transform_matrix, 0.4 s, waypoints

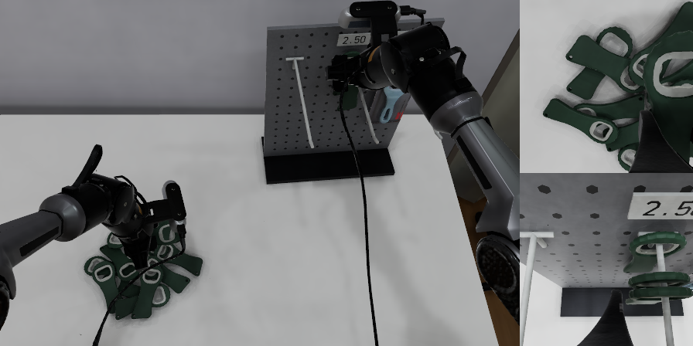R 531 -155 326, 62 6 -78, 8 -100 0, 68. L 327 223 112, 15 -2 -99, -95 -28 -14, 30. Camera 7 23 844, 53 -1 -84, -1 -100 1
right matrix: 0.777 0.083 0.624 0.531 0.063 -0.997 0.055 -0.155 0.627 -0.004 -0.779 0.326; gripper: 0.068
left matrix: 0.276 -0.949 0.153 0.327 -0.959 -0.282 -0.019 0.223 0.061 -0.141 -0.988 0.112; gripper: 0.030

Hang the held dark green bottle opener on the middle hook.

right matrix: 0.748 0.063 0.661 0.409 0.030 -0.998 0.061 -0.162 0.663 -0.026 -0.748 0.344
left matrix: 0.321 -0.880 0.349 0.272 -0.912 -0.387 -0.137 0.126 0.256 -0.275 -0.927 0.158; gripper: 0.016
